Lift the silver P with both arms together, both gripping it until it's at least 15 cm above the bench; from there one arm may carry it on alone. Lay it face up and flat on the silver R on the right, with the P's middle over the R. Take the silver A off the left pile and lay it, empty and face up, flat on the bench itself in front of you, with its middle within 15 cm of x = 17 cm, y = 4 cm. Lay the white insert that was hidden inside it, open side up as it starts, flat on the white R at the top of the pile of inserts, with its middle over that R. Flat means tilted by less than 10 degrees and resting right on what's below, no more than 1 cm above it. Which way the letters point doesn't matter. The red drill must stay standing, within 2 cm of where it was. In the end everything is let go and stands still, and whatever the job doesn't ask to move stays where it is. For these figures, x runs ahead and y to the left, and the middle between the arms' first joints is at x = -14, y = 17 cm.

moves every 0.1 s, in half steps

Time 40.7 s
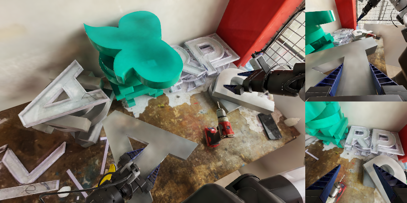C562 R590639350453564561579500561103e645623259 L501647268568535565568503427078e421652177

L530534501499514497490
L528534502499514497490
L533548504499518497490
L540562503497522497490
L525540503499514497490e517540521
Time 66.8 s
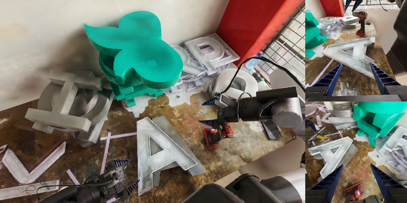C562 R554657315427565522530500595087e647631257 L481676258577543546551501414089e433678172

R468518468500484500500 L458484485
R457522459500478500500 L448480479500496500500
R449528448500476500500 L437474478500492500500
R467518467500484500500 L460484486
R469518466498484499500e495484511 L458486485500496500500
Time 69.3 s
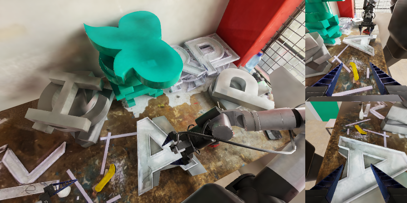C562 R516685273431565469459500591087e622607283 L436658240571543556562501421089e424657160

R494508495500498500500 Le501492489
R494506493500496500500 Le501492489
R493504490
R492504494500496500500e495512511
R494506493e498514510
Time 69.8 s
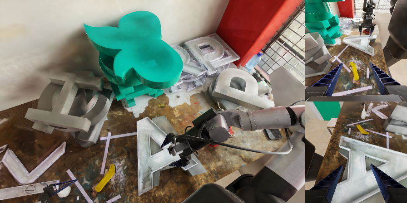C562 R514686271432565467456500590087e619607286 L436658240571543556562501421089e424656159

R497504497
hold
hold
hold
R482512492500502500500
R465524486500504500500
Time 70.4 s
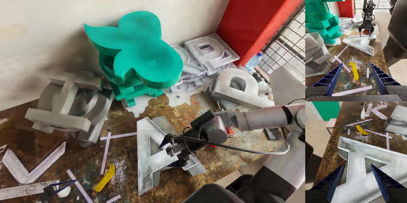C562 R511688270431565468457500590087e617607288 L436658240571543556562501421089e424656159

R478522486
R491526491
R491532496500502500500
R493532497
R495526496e488514512
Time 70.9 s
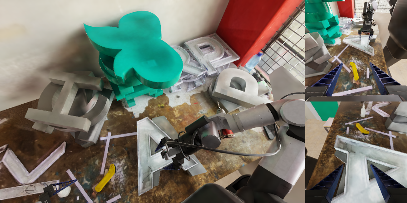C562 R508695268431565468458500591087e609607292 L436658240571543556562501421089e424656159

R497518497e493514510
R497514501
R499512502
R498512504
R501512503
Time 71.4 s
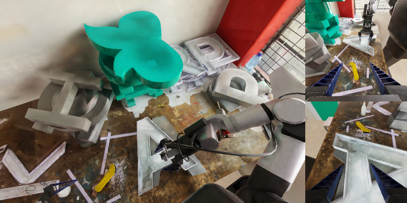C562 R507698268431565468458500591087e608609294 L436658240571543556562501421089e424656159

R501514503
R501514503
R501510503
R501504503501502498460
R501502503501502498460
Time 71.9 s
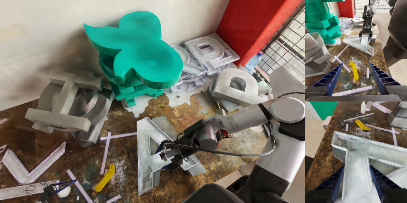C562 R507700268431566469459501591072e607610294 L436658240571543556562501421089e424656159

R500500500500500500460e506508501
R500500500502500501460e508510502
R501500503500500500460
R501500503500500500460
hold
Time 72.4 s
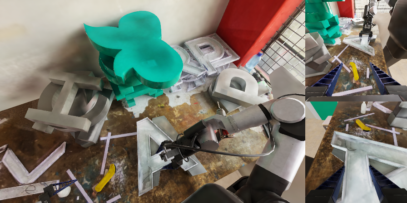C562 R507700268431566468458500591070e608611294 L436658240571543556562501421089e424656159

hold
hold
hold
R499478502
R501456503
R497442503
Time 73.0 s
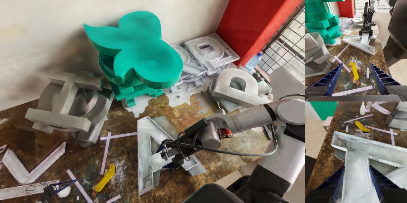C562 R508695268432566469459501591070e610610293 L436658240571543556562501421089e424656159

R495442502
R496462500
R496484498
hold
hold
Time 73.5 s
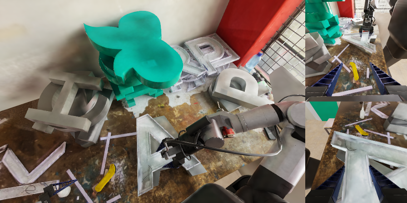C562 R507690268431566469459501591070e614608290 L436658240571543556562501421089e424656159

hold
R502474505
R505450509500504500490
R515424531503514503490
R527412543501520503490
R536410556501524503490
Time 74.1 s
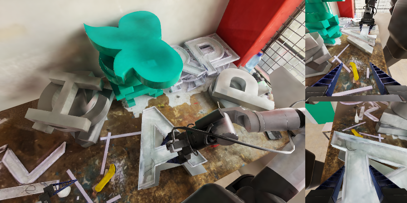C562 R512677273429566474467501594070e623608283 L436658240571543556562501421089e424656159

R541414565504528502490
R547422570502530501490
R550426573501528503490
R555432578501530503490
R556436579503530503490
